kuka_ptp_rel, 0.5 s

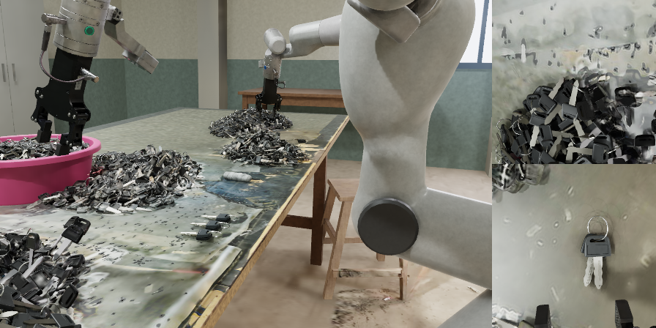R joints 84 73 -91 -58 148 38 -63, 445 -664 108, 18 -32 -93, -86 -51 1, 43. L joints -127 71 129 -104 -9 18 -62, 461 354 178, 38 -1 -93, -91 19 -37, 36. Camera -18 879 294, 32 -92 -23, -94 -33 1

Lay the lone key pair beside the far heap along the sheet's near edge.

R: PTP_REL {A1 -3.77, A2 -3.35, A3 1.18, A4 7.29, A5 0.03, A6 -1.09, A7 2.19}
R: GRIP(43.2)
L: GRIP(35.9)
